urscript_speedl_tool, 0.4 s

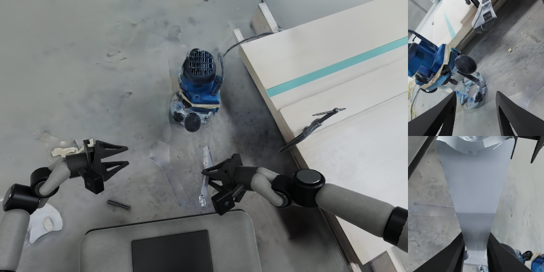R 99 700 119, -75 64 15, -37 -59 72, 22. L -118 730 171, 91 29 30, 2 68 -73, 41. Camera 978, 12 94 30, 99 -13 0

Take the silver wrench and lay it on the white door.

speedl(in_tool([-0.093, -0.172, -0.183, 0.68, -1.00, -0.05]), a=5) # right
rq_move(255) # right
speedl(in_tool([-0.056, 0.136, -0.027, -0.55, -0.59, -0.13]), a=5) # left
rq_move(136) # left
